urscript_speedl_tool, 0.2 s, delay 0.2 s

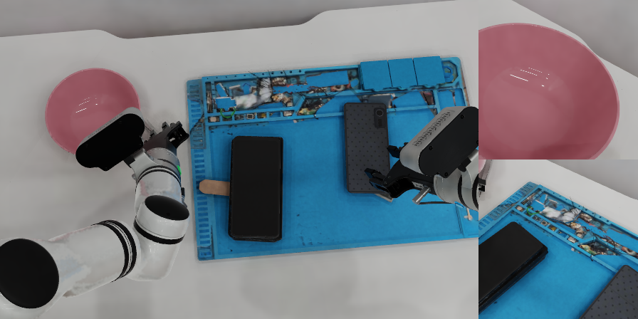R 213 831 257, -37 83 41, 71 -3 70, 42. L -126 902 330, -11 77 63, 83 -28 48, 16. Camera 939, 0 95 30, 100 0 0

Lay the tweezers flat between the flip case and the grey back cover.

speedl(in_tool([0.000, 0.000, 0.000, 0.00, 0.00, 0.00]), a=5) # right
rq_move(79) # right
speedl(in_tool([-0.002, -0.027, -0.005, 0.25, -0.05, -0.09]), a=5) # left
rq_move(188) # left
